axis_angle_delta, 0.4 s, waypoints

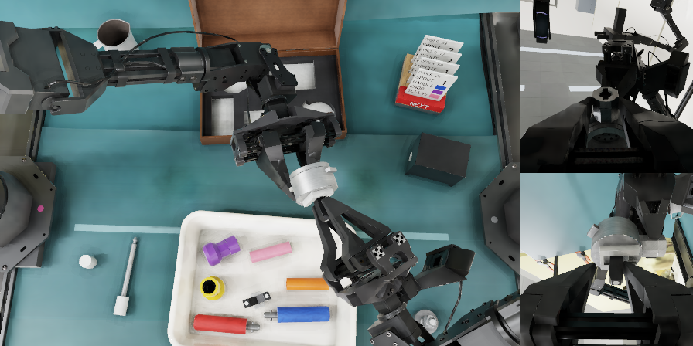R -37 -80 243, 85 52 5, -9 23 -97, 27. L 5 -52 193, -95 -30 0, 29 -93 -21, 24. Camera -159 -11 792, 30 3 -95, 2 -100 -2

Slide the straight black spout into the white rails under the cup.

right position: -4.2 -2.0 -0.5; rotation: -0.39 0.27 0.88 1.6; gripper: 2.7
left position: -0.1 0.0 0.1; rotation: -0.34 0.85 -0.41 0.4; gripper: 0.0
